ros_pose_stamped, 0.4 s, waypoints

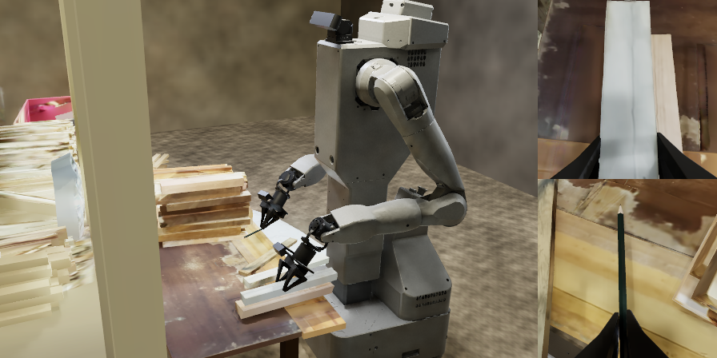R 315 -155 67, 65 34 -68, 46 -89 0, 6. L 408 301 80, 65 8 -75, 13 -99 0, 41. Camera 946 1710 979, -31 -89 -34, -94 33 0
right_pose: {position: {x: 0.3146, y: -0.1548, z: 0.0674}, orientation: {x: -0.891, y: -0.220, z: -0.386, w: 0.093}}
right_gripper: {position: 0.0060}
left_pose: {position: {x: 0.4079, y: 0.3011, z: 0.0800}, orientation: {x: -0.934, y: -0.063, z: -0.352, w: 0.022}}
left_gripper: {position: 0.0409}

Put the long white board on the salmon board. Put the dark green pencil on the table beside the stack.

right_pose: {position: {x: 0.3476, y: -0.1218, z: 0.0693}, orientation: {x: -0.889, y: -0.225, z: -0.387, w: 0.096}}
right_gripper: {position: 0.0000}
left_pose: {position: {x: 0.4220, y: 0.2780, z: 0.0582}, orientation: {x: -0.933, y: -0.063, z: -0.354, w: 0.021}}
left_gripper: {position: 0.0000}
